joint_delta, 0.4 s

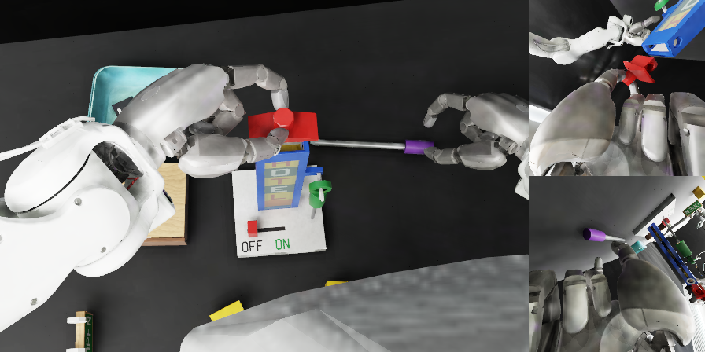R joints 89 -47 -50 73 -45 -37 18, 469 -245 56, 14 58 -80, -97 24 0, 33, tips -47 -75 198, -45 -117 198, -24 -79 96, -4 -83 91, 16 -88 80. L joints 95 -54 -14 112 -57 -16 -4, 422 -2 323, -8 -82 -56, 100 -9 0, 17, tips -41 81 194, -42 107 195, -25 76 99, -5 79 94, 14 82 84. Camera 191 54 871, 31 -5 -95, -17 -99 0

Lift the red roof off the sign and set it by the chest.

R529495477528465488475503t500500500i500501500l500500500 L500492500499501506507495
